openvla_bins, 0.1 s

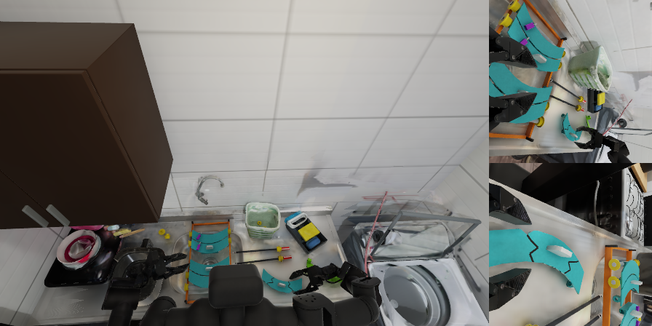R 263 669 1202, -79 51 34, -16 -71 68, 68. L -291 488 1098, 76 4 65, 48 64 -60, 40. Camera 1352, 3 -70 -72

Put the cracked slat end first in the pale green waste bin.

129 127 128 128 128 128 69 128 128 128 128 128 128 100
